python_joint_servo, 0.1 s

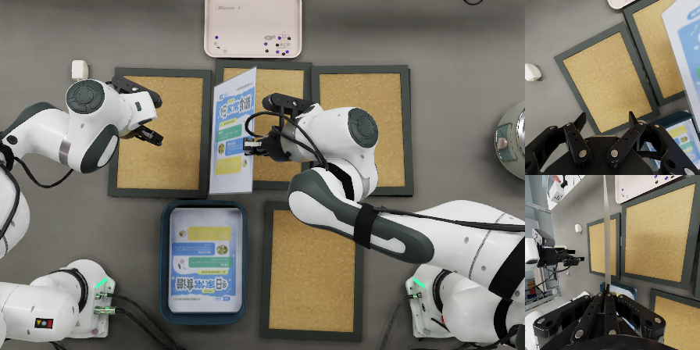R joints 9 4 45 -124 36 152 27, 355 27 300, 1 57 -82, -3 -82 -57, 2. L joints -7 -4 -18 -142 -2 137 1, 422 323 174, 0 0 -100, -43 -90 0, 89. Camera 209 -1 1267, 9 0 -100, 0 -100 0
right.servo_j([0.152, 0.072, 0.781, -2.165, 0.622, 2.653, 0.479])
right.gripper.move(0.002)
left.servo_j([-0.124, -0.073, -0.317, -2.471, -0.030, 2.397, 0.020])
left.gripper.move(0.089)

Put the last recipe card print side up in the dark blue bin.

right.servo_j([0.159, 0.073, 0.790, -2.173, 0.613, 2.669, 0.499])
right.gripper.move(0.000)
left.gripper.move(0.088)
